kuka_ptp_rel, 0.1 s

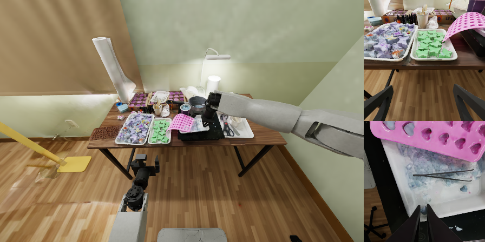R joints -77 -35 91 81 -14 -49 64, 661 -82 108, 4 13 -99, 99 -10 3, 10. L joints -30 3 3 -127 4 26 -1, 455 248 74, 95 2 -32, 1 -100 0, 89. Torso joints -345. Camera 158 62 670, 69 0 -72, 0 -100 -1

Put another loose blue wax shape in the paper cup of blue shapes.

R: PTP_REL {A1 -1.12, A2 1.38, A3 0.12, A4 -1.80, A5 -0.04, A6 0.05, A7 1.07}
R: GRIP(0.8)
